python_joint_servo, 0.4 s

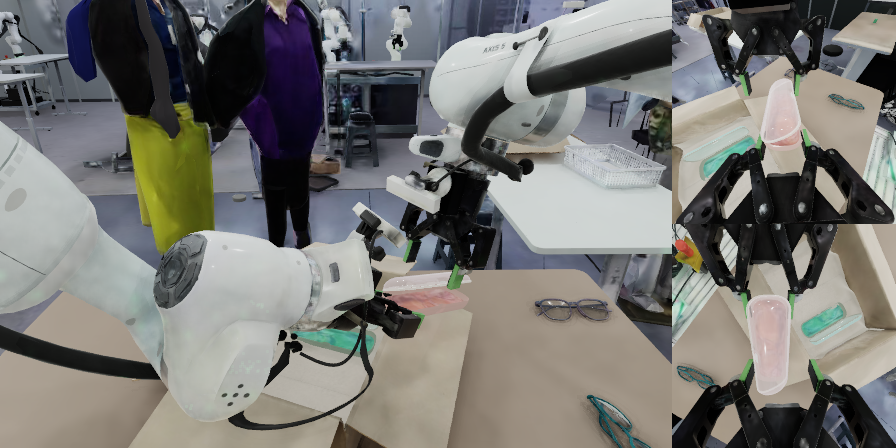R joints 44 0 -22 -110 18 107 -111, 482 -140 196, -17 26 -95, 77 63 4, 84. L joints -63 1 12 -145 -3 205 4, 416 -89 179, 55 -65 -53, -76 -65 0, 59. Camera -99 -18 565, 90 3 -44, 3 -100 -2
right.servo_j([0.760, -0.005, -0.378, -1.925, 0.312, 1.862, -1.943])
right.gripper.move(0.084)
left.servo_j([-1.095, 0.014, 0.209, -2.523, -0.046, 3.575, 0.061])
left.gripper.move(0.059)

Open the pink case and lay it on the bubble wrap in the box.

right.servo_j([0.762, -0.115, -0.380, -2.056, 0.361, 2.071, -1.971])
right.gripper.move(0.057)
left.servo_j([-1.095, 0.014, 0.208, -2.524, -0.043, 3.577, 0.060])
left.gripper.move(0.040)
